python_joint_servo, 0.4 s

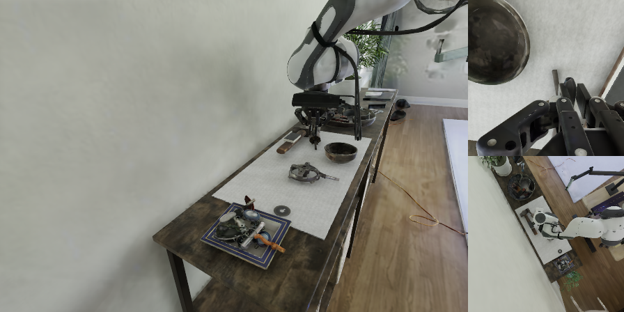R joints -2 48 -34 -95 25 143 36, 594 -395 82, 3 -20 -98, 99 16 0, 14. Camera 384 427 408, 50 -74 -45, -84 -53 -7
arm.servo_j([-0.031, 0.834, -0.598, -1.663, 0.444, 2.490, 0.632])
arm.gripper.move(0.014)

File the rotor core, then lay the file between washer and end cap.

arm.servo_j([0.089, 0.768, -0.621, -1.829, 0.450, 2.551, 0.689])
arm.gripper.move(0.000)
